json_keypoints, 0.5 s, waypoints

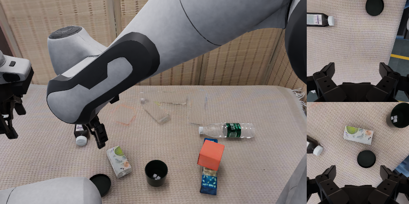R 293 204 205, 1 0 -100, -79 -61 -1, 85. L 291 402 270, 0 0 -100, -99 -14 0, 85. Camera -156 42 725, 75 -3 -66, -4 -100 0
{"right": {"points": [291.5, 203.6, 325.3, 334.7, 236.1, 205.9, 251.6, 171.9, 204.6]}, "left": {"points": [291.0, 401.3, 389.6, 239.6, 394.1, 269.4, 343.1, 409.2, 269.8]}}

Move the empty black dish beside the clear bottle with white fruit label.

{"right": {"points": [293.4, 207.3, 325.0, 335.1, 239.9, 205.1, 252.4, 175.1, 204.8]}, "left": {"points": [291.0, 401.3, 389.4, 239.7, 394.1, 269.2, 343.1, 409.2, 269.6]}}
